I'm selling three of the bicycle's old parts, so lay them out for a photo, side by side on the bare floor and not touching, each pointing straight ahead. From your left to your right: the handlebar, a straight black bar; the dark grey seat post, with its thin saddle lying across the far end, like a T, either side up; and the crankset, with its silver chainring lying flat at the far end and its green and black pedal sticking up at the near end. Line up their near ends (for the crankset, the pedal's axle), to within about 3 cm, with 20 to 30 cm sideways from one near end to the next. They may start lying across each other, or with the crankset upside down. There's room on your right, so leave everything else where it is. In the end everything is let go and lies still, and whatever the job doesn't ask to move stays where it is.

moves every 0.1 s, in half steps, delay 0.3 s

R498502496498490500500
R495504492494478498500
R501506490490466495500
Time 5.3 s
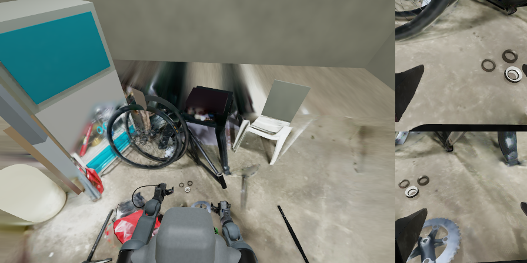C547 R544831378488556582599503513102e580776230 L446834410516560579598499481102e415789261

R499504490490456495500
R501504488489452493494e617444566
R501508488487452493494e612438576
R497510486489450491493
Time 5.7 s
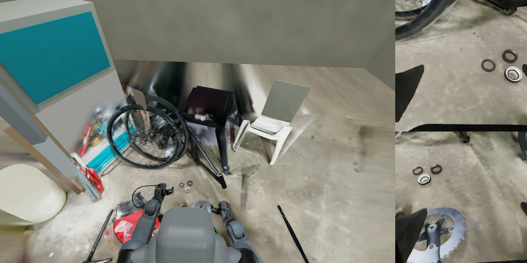C547 R542832376476560576596503527102e588773233 L446834410516560579598499481102e415789261

R497510486491450489500
R497510486491450489495
R497508488491452489500
R499508490491452487495
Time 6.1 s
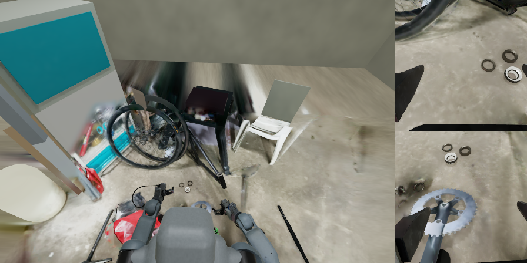C547 R540833372453568556578503562096e610761248 L446834410516560579598499481102e415789261

R497508488493450486500e524476584
R497506490495450488500e514482581
R497508488495452486500
R497508490497452486495
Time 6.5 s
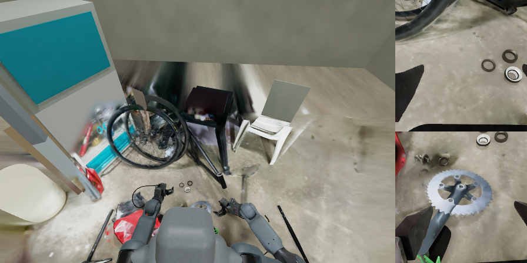C547 R538835367442575532551503586091e617755264 L446834410516560579598499481102e415789261

R491506491499450486495
R493508490499452486494
R491506489501452486500
R493506488503450486495
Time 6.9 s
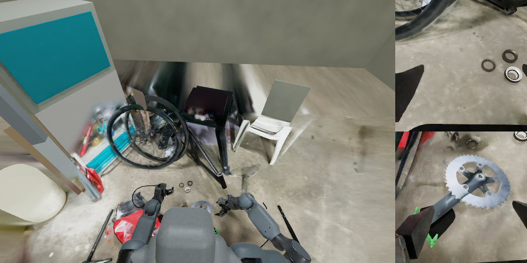C547 R538837364443582508518503598087e618753278 L446834410516560579598499481102e415789261

R491506489503450488500
R493506488503450488500
R493508486505450488500e489484563
R491506487507450487495e490476561
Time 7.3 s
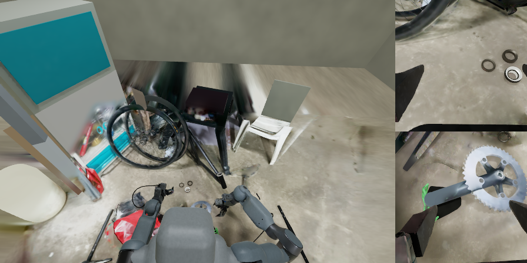C547 R537839360452587490482502598081e615754291 L446834410516560579598499481102e415789261

R495508486507450485495
R493506484507450487494
R491506485509450491500e489478547
R491506485509450491500e493470547
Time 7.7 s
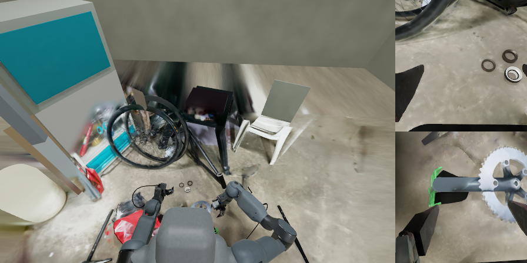C547 R536841357466592478449501586078e612752302 L446834410516560579598499481102e415789261

R495506484511448489500
R491506483512448493495
R489506481512450495495e492476533
R491506481512450495494e497468536
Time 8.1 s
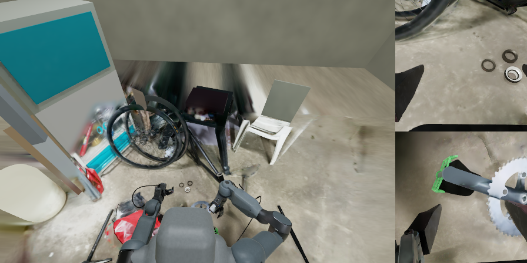C547 R535842355479595475425501567073e610750310 L446834410516560579598499481102e415789261

R493504482514448495500
R491506483514448497495
R489506481514448499500
R489506481512450501495e500470522
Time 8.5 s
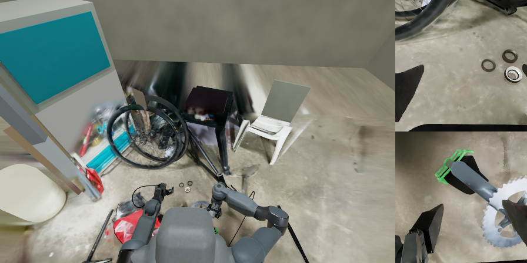C547 R533844351494598480405501532068e608746316 L446834410516560579598499481102e415789261

R486506479512450501500e502464526
R497506482514450499500
R492506478512452503500
R493506480508460503500
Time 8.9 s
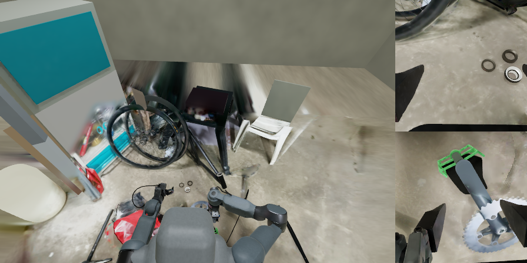C547 R531846349500599489400500496063e607743319 L446834410516560579598499481102e415789261

R495506480506466504500e505472512
R495504484504476504500e503466518
R503500492504484500500
R504500498502492500500
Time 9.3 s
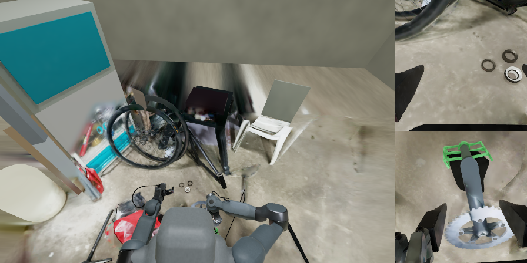C547 R530847347501600497405500468062e608741319 L446834410516560579598499481102e415789261

R500500496
Re498492506
Re498492506
hold
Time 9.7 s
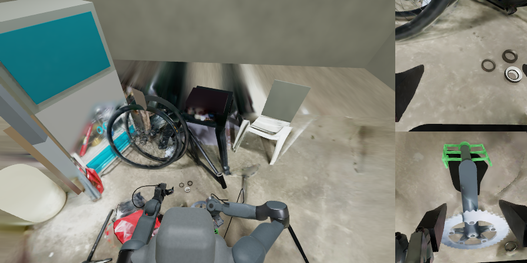C547 R529847345500600500410500456062e609736322 L446834410516560579598499481102e415789261

hold
hold
R498530496
R498560496
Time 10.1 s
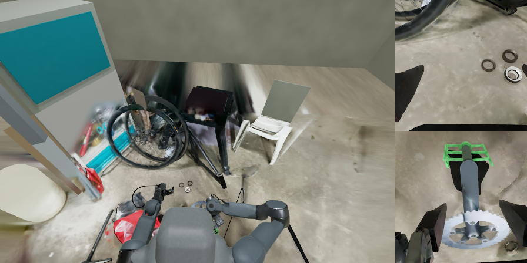C547 R530847345500600500410500456062e609736322 L446834410516560579598499481102e415789261

R505562490
R507562491e478506522
R504564496e472502528
R510560499
R510536501
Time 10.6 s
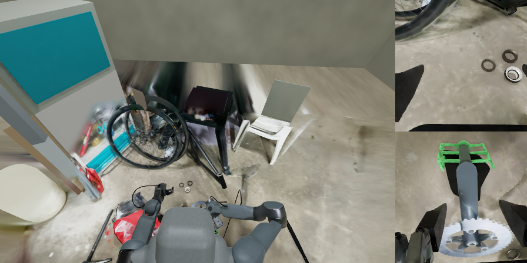C547 R529857344499600500410499456062e606740323 L446834410516560579598499481102e415789261

R506530500
R502530502e481498519
R504532498e480494524
R508524501
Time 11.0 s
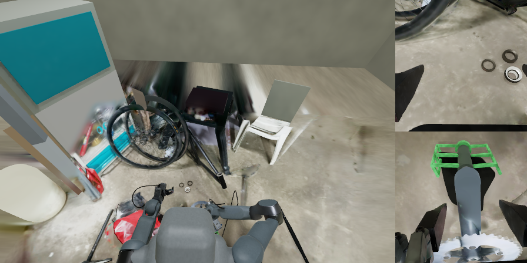C547 R529866344499600500410499456062e602741326 L446834410516560579598499481102e415789261

R508520503
R506518504
R504518500
R504518500e485494515
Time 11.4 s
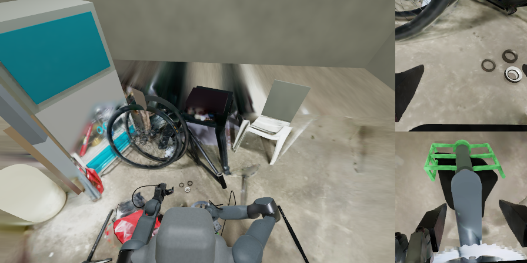C547 R529871343499600500410499456062e599741329 L446834410516560579598499481102e415789261

R504518500e483492517
R506510504
R506504506500500498460
R504500504500500500460
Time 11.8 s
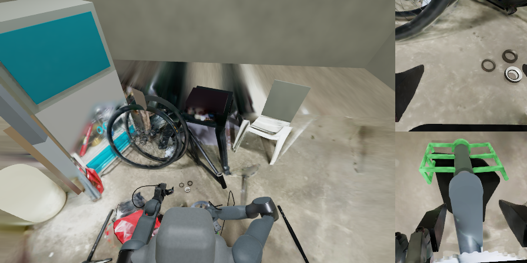C547 R528874343499600500410499456062e598742330 L446834410516560579598499481102e415789261

R504500504500500500460
R502500502500500500467
R502500502500500500468
R502500500500500500468
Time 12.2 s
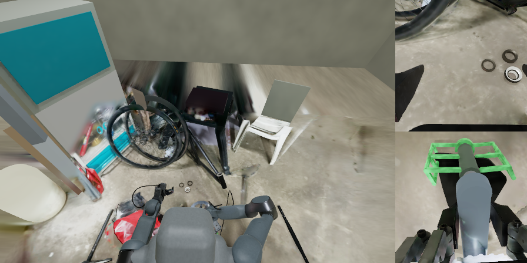C547 R529875343500600500410499456033e597741331 L446834410516560579598499481102e415789261

R502500500500500498468
hold
hold
hold
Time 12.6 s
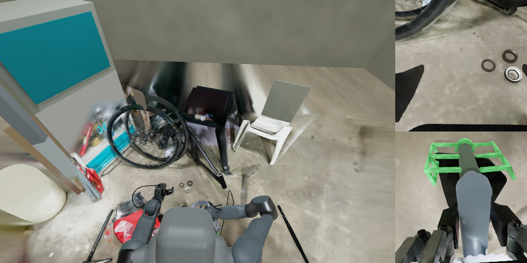C547 R529875343500600499410499456033e597741331 L446834410516560579598499481102e415789261

hold
R493458517504500502490
R486418531506500504490
R472394550508500505490
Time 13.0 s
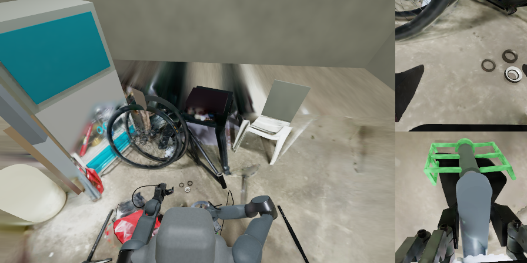C547 R529875343500600499410500456033e597741331 L446834410516560579598499481102e415789261

R462392561511498507490
R459398569513498507490
R459402573511500507490e496442524
R454410582510500505490e484444531
